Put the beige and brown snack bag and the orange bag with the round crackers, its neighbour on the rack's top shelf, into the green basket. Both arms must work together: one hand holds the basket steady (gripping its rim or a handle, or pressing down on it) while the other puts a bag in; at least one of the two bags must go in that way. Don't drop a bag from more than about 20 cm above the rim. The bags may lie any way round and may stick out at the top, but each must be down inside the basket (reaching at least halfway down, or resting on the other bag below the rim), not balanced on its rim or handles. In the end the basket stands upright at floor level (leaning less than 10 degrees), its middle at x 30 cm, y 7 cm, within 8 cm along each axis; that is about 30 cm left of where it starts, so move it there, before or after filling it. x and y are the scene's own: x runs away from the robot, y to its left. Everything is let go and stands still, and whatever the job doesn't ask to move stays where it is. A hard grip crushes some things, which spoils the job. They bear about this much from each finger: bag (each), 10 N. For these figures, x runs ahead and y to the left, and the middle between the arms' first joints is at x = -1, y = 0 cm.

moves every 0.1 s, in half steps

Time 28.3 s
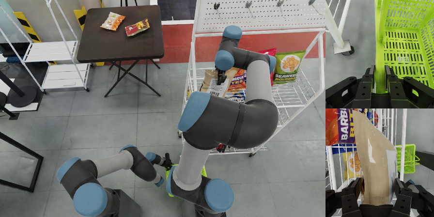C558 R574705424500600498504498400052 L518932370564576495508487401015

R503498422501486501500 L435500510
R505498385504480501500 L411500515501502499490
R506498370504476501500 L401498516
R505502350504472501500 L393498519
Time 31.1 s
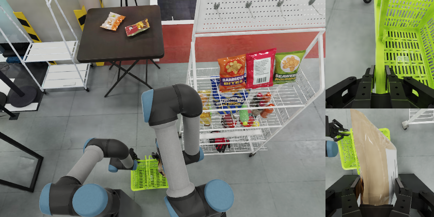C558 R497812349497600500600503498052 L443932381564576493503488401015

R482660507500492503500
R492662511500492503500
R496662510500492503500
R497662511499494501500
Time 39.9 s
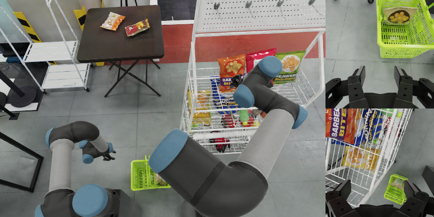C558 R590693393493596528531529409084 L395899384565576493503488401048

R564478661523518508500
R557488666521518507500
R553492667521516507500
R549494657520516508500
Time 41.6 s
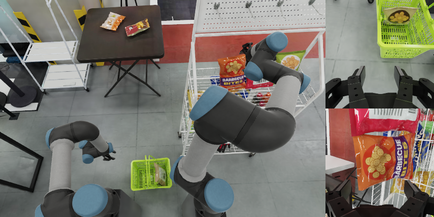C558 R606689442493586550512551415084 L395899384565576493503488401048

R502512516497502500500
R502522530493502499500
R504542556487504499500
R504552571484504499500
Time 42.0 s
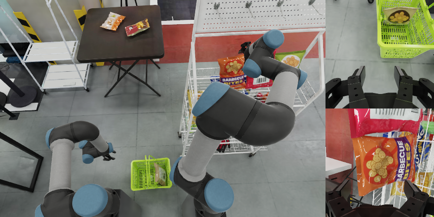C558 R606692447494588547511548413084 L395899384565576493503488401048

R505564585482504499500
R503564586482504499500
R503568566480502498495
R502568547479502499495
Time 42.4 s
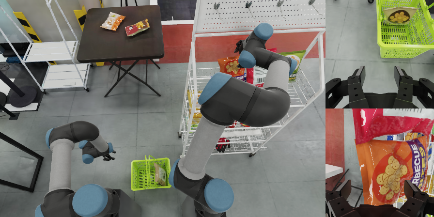C558 R608705462496593536509536407082 L395899384565576493503488401048

R500568511477502498500
R498564490476502499500
R496544463474502498495
R496524452472500498495
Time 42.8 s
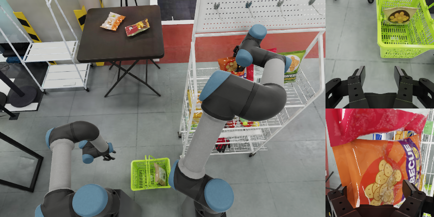C558 R608715460497598522508522403077 L395899384565576493503488401048

R497506442470502496491
R496498441472502498495
R497494439473502496500
R496492441473500496500
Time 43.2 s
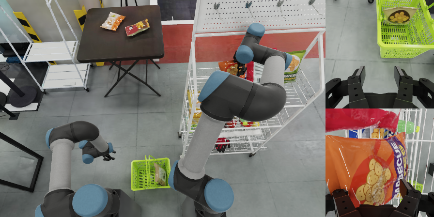C558 R607717449499600504507504400070 L395899384565576493503488401048

R497492442473500496495
R496490444473500496495
R497490445474502498500
R496490444473502496500
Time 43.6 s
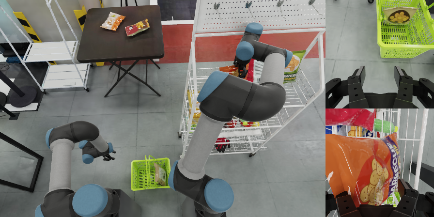C558 R607717439500599487507487401065 L395899384565576493503488401048

R496490444472502498495
R496492444472500498495
R498494451476500499500
R498498456480500498500
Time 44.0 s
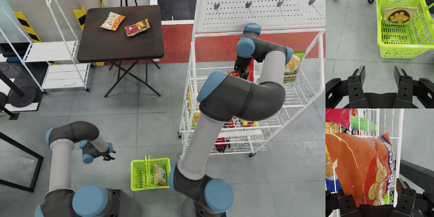C558 R607716430501596471506471405060 L395899384565576493503488401048

R498498476487500499500
R498498490493500499500
hold
hold
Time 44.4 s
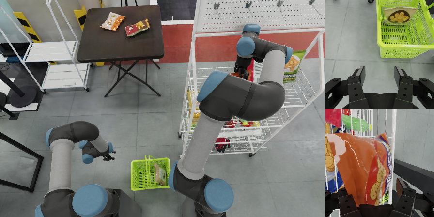C558 R606715427501594467505467406060 L395899384565576493503488401048

hold
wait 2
R500502497500500500479
R500504497500500500479
R500506497500500500481
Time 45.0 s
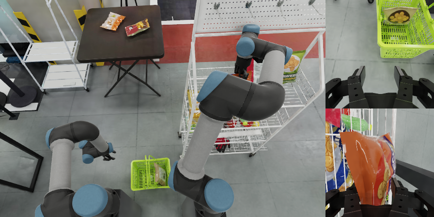C558 R606716427501594467505467406041 L395899384565576493503488401048

R500504497501500499495
R501504496
R500502494
R500502494
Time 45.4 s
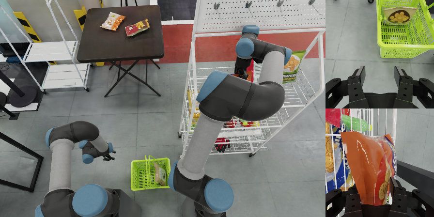C558 R606717427502594467505467406039 L395899384565576493503488401048

R500502494
R501504496
R500502494
R501504493
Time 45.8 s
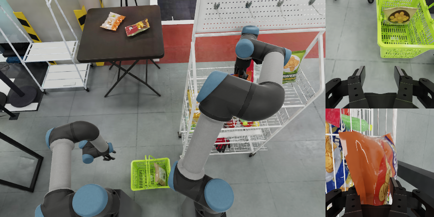C558 R606718427502594467505467406039 L395899384565576493503488401048

R501502493
R503502494
R503502494
R501504493
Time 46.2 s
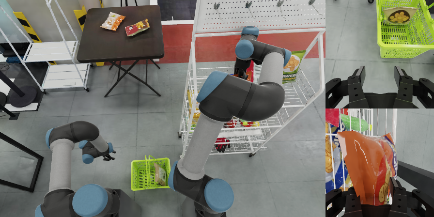C558 R606718426502594467505467406039 L395899384565576493503488401048

R501504493
R501504493
R503502494
R501502493
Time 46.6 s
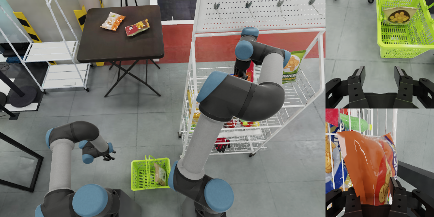C558 R606719426502594467505467406039 L395899384565576493503488401048

R501502493
R501502493
R503502494
R503502491
R503502491
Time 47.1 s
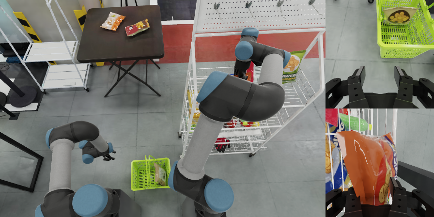C558 R606719426502594467505467406039 L395899384565576493503488401048

R503504491
R503504494
R503504494
R501504493
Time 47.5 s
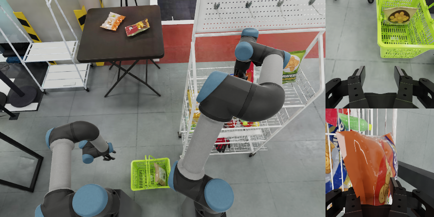C558 R606720425502594467505467406039 L395899384565576493503488401048

R503506491
R500500500
hold
hold
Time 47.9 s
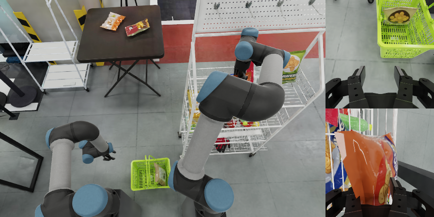C558 R606720426502594467505467406039 L395899384565576493503488401048

R501504496
R500488494504500501500
R498472496508498500500
R497444494524496501500
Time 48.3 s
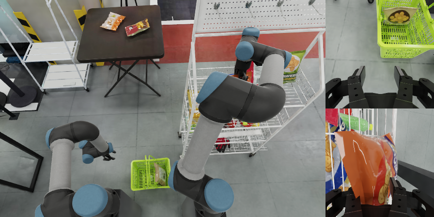C558 R606718425502595469506469405039 L395899384565576493503488401048

R497430494535494501500
R497428492542494502500
R498438493540496502500
R500464494524498501500
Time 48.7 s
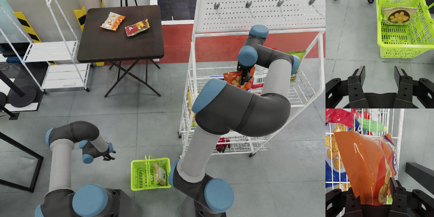C558 R605707424501600493509493401039 L395899384565576493503488401048

R500482497510500501500
R500496500
R500496500
R501496501
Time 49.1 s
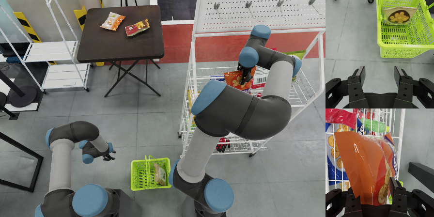C558 R605706424501600495509495401039 L395899384565576493503488401048

R501496501
R501496501
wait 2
R497498486503496500500
R494498472503494500500
R487498441504488501500
R484498424504486501500
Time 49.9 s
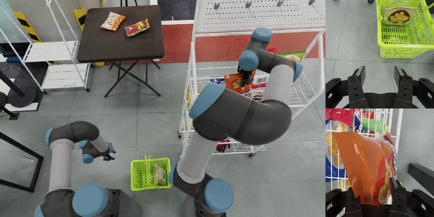C558 R604705418501600497514497401039 L395899384565576493503488401048

R476498392506480503500
R472498373507476501500
R464502355507472501500
R459506352507470501500
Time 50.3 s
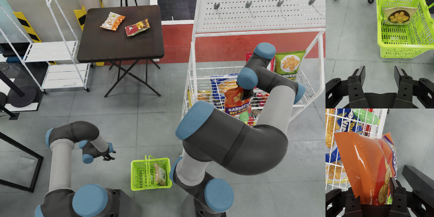C558 R599705395500600501529501404039 L395899384565576493503488401048

R440520360509470503500
R425532367509470503500
R403550388506466503500
R393560403503460500500
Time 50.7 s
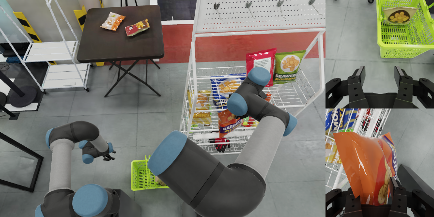C558 R585711372498600505547505412039 L395899384565576493503488401048

R381574428499458499500
R377580440500460497500
R372584458499462499500
R369586463499464499500
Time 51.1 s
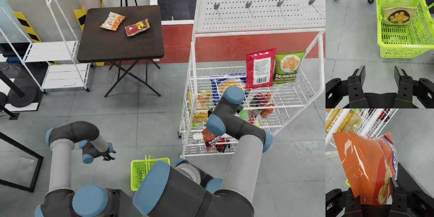C558 R563725362498600504567505426039 L395899384565576493503488401048

R368588470499464499500
R368590470497466497500
R369590472499466499500
R369590472497466497500
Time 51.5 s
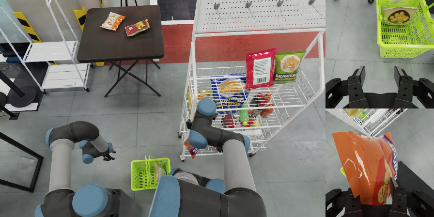C558 R540740358498600503582503442039 L395899384565576493503488401048

R371590470499466499500
R369590469497466497500
R371592470497466497500
R371594470497466497500
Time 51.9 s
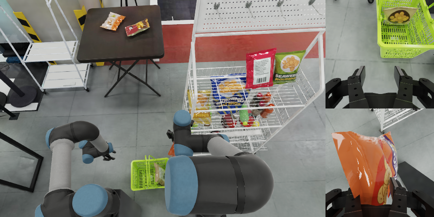C558 R516756354499600502592502461039 L395899384565576493503488401048

R374596473497464497500
R375596477499464499500
R378600483497464497500
R379602484497464497500
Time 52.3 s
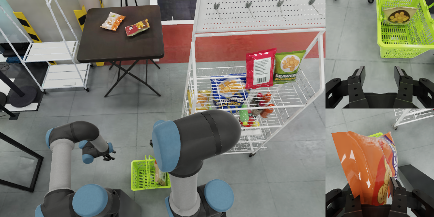C558 R494773350500600501598501482039 L395899384565576493503488401048

R381604488497476494500
R384606491498486493500
R387610497500496492500
R388612498500496489500
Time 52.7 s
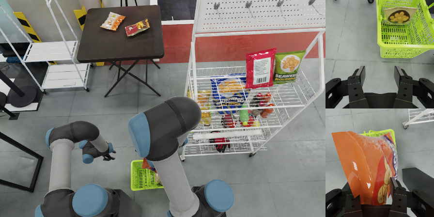C558 R473792349504600500600497491039 L395899384565576493503488401048

R391616504500496489500
R395618505500496489500
R400620509498494490500
R400622509498494490500
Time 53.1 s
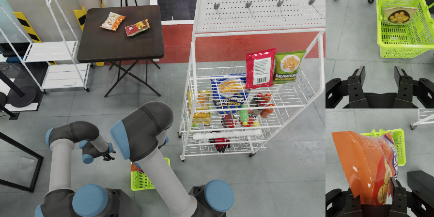C558 R454812352510600500599490494039 L395899384565576493503488401048

R401622511498494490500
R404624508500496489500
R421634507500496489500
R436644506498496490500
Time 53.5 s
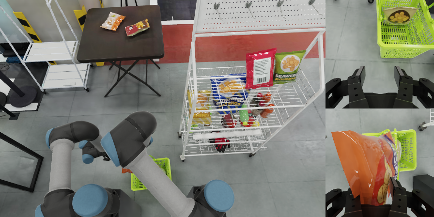C558 R437835354515599500599485496039 L395899384565576493503488401048

R470656502498496493500
R493658499
R518656495
R524650495
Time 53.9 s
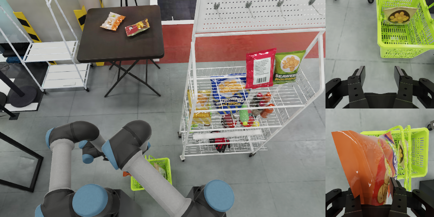C558 R435862355517599500598483498039 L395899384565576493503488401048

R527630495
R524612495
R518578495
R514558497
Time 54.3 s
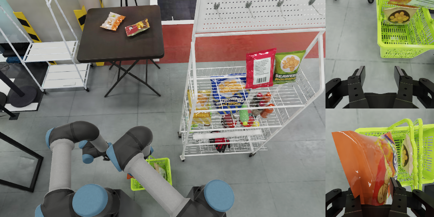C558 R438879355517598500598483498039 L395899384565576493503488401048

R510530498
R508516497
R506504497
R506504497
R506504497
R506504497
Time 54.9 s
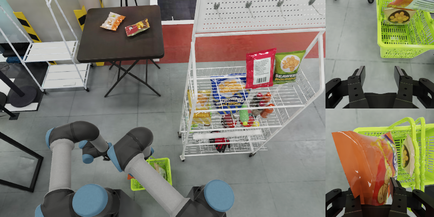C558 R439882355517598500598483498039 L395899384565576493503488401048

R503502497
R503502497
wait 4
R504516498
R504532498
R510564498
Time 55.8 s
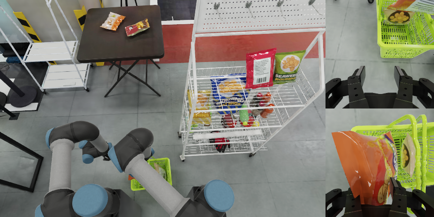C558 R440886354518598500598482498039 L395899384565576493503488401048

R511582500500502500500
R516602501
R516604501
R517608502
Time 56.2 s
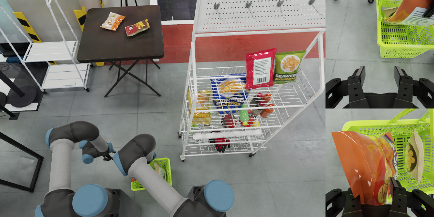C558 R442903354518598500598482497039 L395899384565576493503488401048

R518606501499502501500
R518608501
R517608500
R516604501
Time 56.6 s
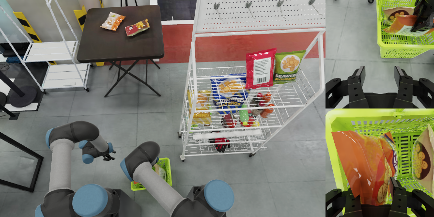C558 R446923354517598499598483496039 L395899384565576493503488401048

R516600501
R513578501
R508558500
R504528501500502500521
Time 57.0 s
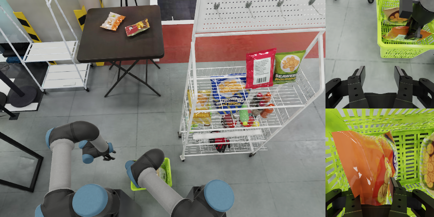C558 R448936353517598499598483496040 L395899384565576493503488401048

R500514503500502500521
R499502504500502500519
R499502504500500500508
hold
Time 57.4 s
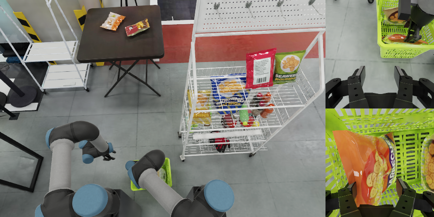C558 R448937353518598499598482496060 L395899384565576493503488401048

hold
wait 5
R497484500
R494470500
R487438502
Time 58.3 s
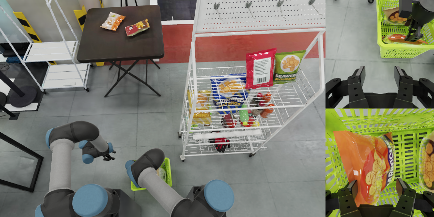C558 R448934353518598499598482496060 L395899384565576493503488401048

R479416505
R473382505
R469368506
R466356506
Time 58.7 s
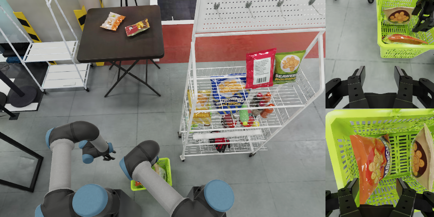C558 R445915353518598498598482496060 L395899384565576493503488401048

R466358506
R468370505
R472384503
R477416503
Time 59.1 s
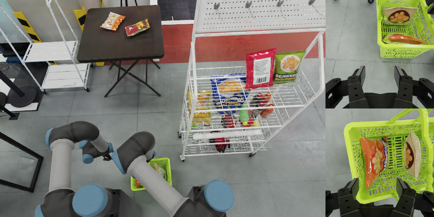C558 R441894354518598499598482496060 L395899384565576493503488401048

R483438503
R487468502
R492482500
R493494499
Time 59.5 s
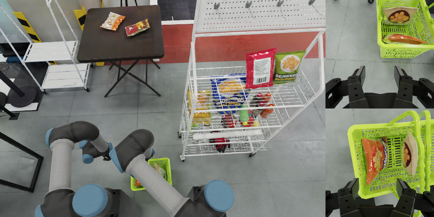C558 R440889354518598499598482496060 L395899384565576493503488401048

R494494500
R493494502
R496494502
R497498500
hold
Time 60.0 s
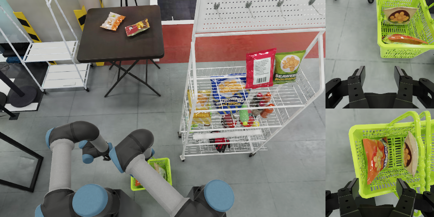C558 R439888354518598499598482496060 L395899384565576493503488401048

hold
hold
hold
hold
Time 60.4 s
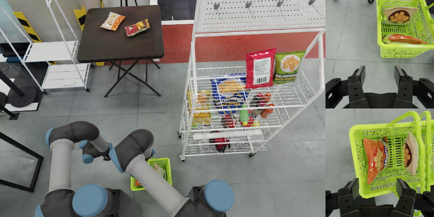C558 R439888354518598499598482496060 L395899384565576493503488401048

hold
hold
hold
hold
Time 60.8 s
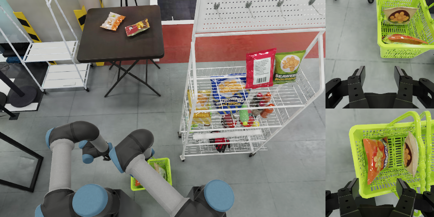C558 R439888354518598499598482496060 L395899384565576493503488401048

hold
hold
hold
hold
